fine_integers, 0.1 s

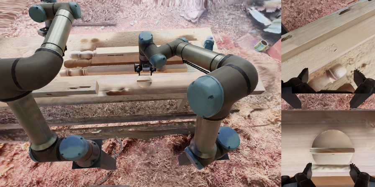R 473 -6 131, -1 1 -100, 2 100 1, 74. L 578 547 255, -36 22 -91, 52 85 0, 88. Camera -162 43 1017, 48 -1 -88, -5 -100 -2
47294,-565,13052,-288,-31292,-196,7385,57791,54706,25534,-7358,-26139,-1633,8760

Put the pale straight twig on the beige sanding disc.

46758,20,13065,-311,-31290,-212,3332,57786,54713,25552,-7344,-26155,-1618,8729
